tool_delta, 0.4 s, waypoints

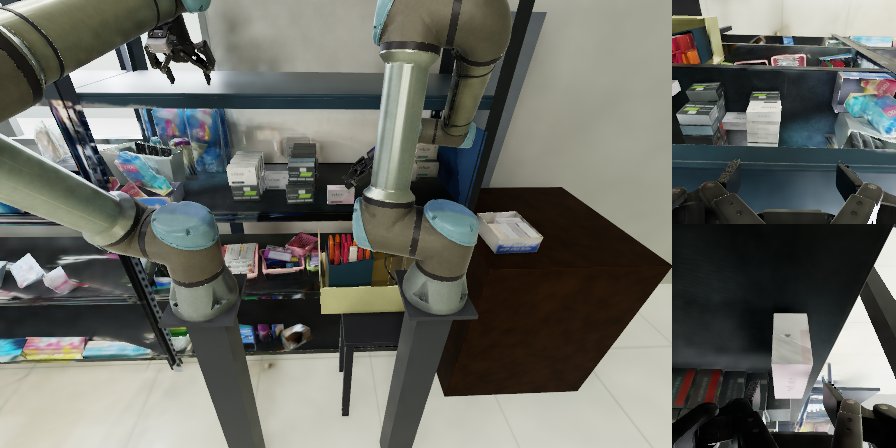R 48 499 1040, -75 66 -6, 8 0 -100, 61. L -376 156 913, -1 88 47, -100 1 -5, 88. Camera 697, 1 54 84, 100 -2 0

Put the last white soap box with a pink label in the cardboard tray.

R499499519500500500501
